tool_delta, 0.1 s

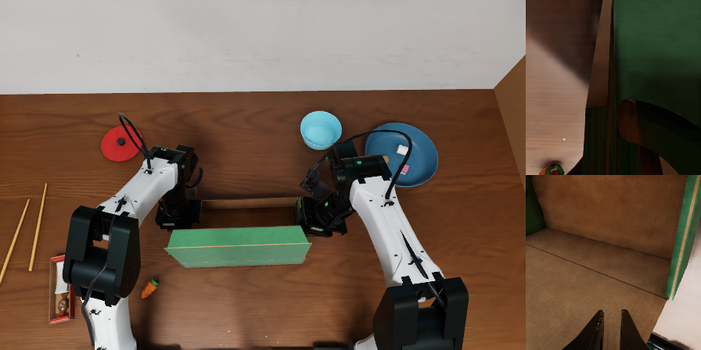R 90 744 193, -50 84 -21, 86 51 -4, 10. L -189 863 223, 3 93 -37, 100 -2 3, 9. Camera 896, 1 91 41, 100 -1 0

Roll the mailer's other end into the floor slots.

R458485509507500491499 L505500498500502498491
